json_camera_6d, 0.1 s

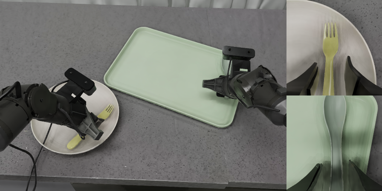R 233 -24 761, 7 -2 100, 99 11 -7, 32. L -126 58 678, 33 21 92, 75 54 -39, 35. Camera 638, 0 -57 -82
{"right": {"position": [0.233, -0.024, 0.761], "rotation": [0.104, -0.994, -0.030, 0.992, 0.106, -0.070], "gripper": 0.032}, "left": {"position": [-0.126, 0.058, 0.678], "rotation": [0.574, -0.819, -0.021, 0.749, 0.535, -0.391], "gripper": 0.035}}

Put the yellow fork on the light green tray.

{"right": {"position": [0.232, -0.034, 0.726], "rotation": [0.172, -0.985, -0.023, 0.983, 0.173, -0.059], "gripper": 0.032}, "left": {"position": [-0.127, 0.062, 0.703], "rotation": [0.572, -0.820, -0.018, 0.760, 0.538, -0.364], "gripper": 0.036}}
